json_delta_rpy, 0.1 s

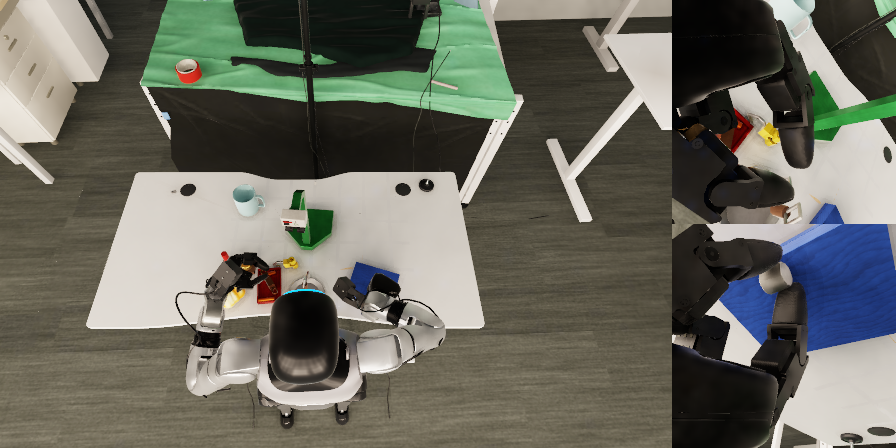R 234 -166 48, 6 17 -98, 94 -35 -1, 17, tips 4 72 129, 2 96 125, -44 44 62. L 254 125 200, 0 -91 -42, -100 0 0, 12, tips 18 -72 127, 17 -87 130, -33 -36 59. Camera -162 -46 1157, 50 -2 -86, -5 -100 0

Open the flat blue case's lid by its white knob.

{"right": {"position": {"x": -2.0, "y": -4.1, "z": -0.5}, "rotation": {"roll": -0.8, "pitch": 0.2, "yaw": 3.5}, "grip": 0.00}, "left": {"grip": 0.19}}
